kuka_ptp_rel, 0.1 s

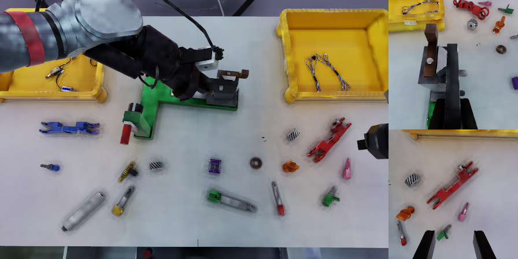R joints -7 -37 -22 -126 -42 109 -84, 247 -385 155, 12 -2 -99, 3 -100 3, 45. L joints -86 40 -89 -61 -38 -41 0, 406 -23 118, -7 -71 -70, -99 11 0, 14. Camera 143 3 602, 29 0 -96, 1 -100 0

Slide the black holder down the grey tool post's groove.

L: PTP_REL {A1 0.12, A2 0.01, A3 0.05, A4 0.07, A5 0.02, A6 -0.03, A7 0.13}
L: GRIP(0.0)
